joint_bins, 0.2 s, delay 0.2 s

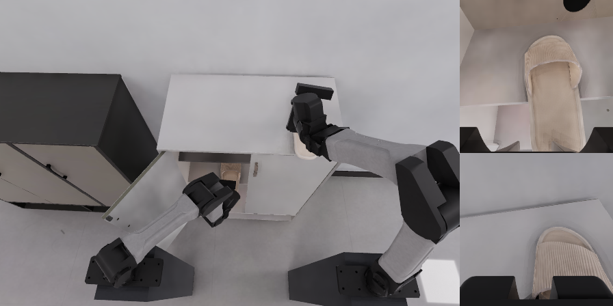R joints 29 109 65 10 25 24, 457 -139 35, 86 -1 -51, -7 -99 -11, 6. L joints -44 194 94 52 -34 -26, 352 100 -439, 79 2 -61, -4 -100 -8, 40. Camera -33 37 736, 46 3 -89, 4 -100 -1

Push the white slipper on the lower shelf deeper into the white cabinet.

129 124 133 115 130 129 0 122 140 137 126 128 120 160
